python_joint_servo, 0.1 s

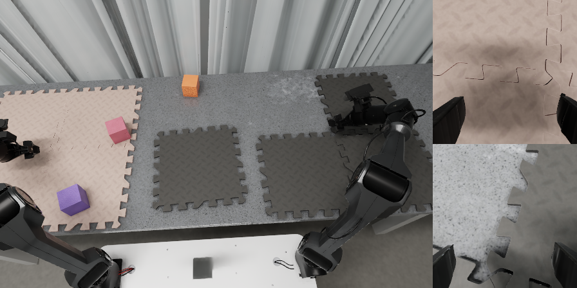R joints -40 107 -88 36 58 -68, 415 -495 66, 55 18 -81, 32 -95 1, 88. L joints 43 107 -87 -24 53 48, 366 582 72, 52 5 -85, 7 -100 -1, 87. Camera -104 -34 795, 52 -2 -85, -7 -100 -2
right.servo_j([-0.703, 1.876, -1.540, 0.630, 1.019, -1.194])
right.gripper.move(0.088)
left.servo_j([0.757, 1.859, -1.513, -0.420, 0.927, 0.843])
left.gripper.move(0.087)

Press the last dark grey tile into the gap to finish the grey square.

right.servo_j([-0.621, 1.842, -1.495, 0.609, 1.053, -1.224])
left.servo_j([0.763, 1.757, -1.398, -0.444, 0.867, 0.814])
left.gripper.move(0.088)
